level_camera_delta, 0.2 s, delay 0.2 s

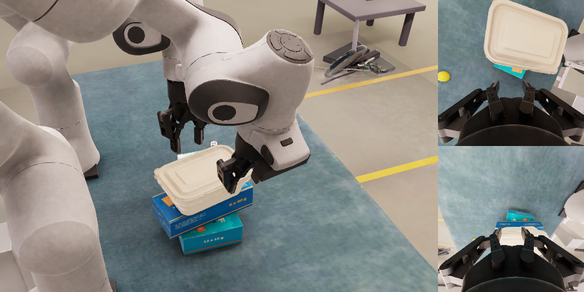R 52 581 652, -14 96 24, -86 0 -51, 49. L -66 616 819, 1 98 -18, -73 -12 -68, 55. Camera 783, 0 61 79, 100 -1 0

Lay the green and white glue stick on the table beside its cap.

R581475589483510492524 L504561599522417516523
